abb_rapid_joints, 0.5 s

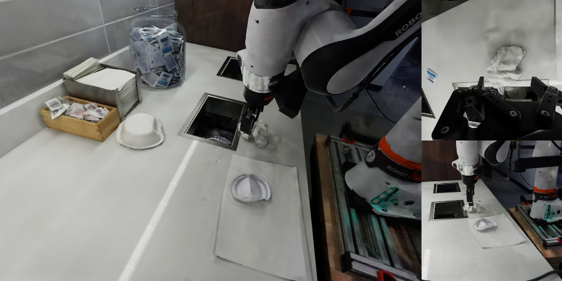R joints -34 -11 44 -154 -20 139 33, 381 -4 65, -6 -36 -93, 15 92 -36, 88. Camera 379 516 416, 17 -73 -66, -94 -32 10
MoveAbsJ [-34.1,-10.9,43.7,-153.9,-19.9,138.8,33.4], vmax, fine, tool0;
g_MoveTo 87.5;

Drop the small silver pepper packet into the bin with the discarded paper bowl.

MoveAbsJ [-36.0,-7.5,43.7,-154.1,-24.2,140.9,36.1], vmax, fine, tool0;
g_MoveTo 88.0;
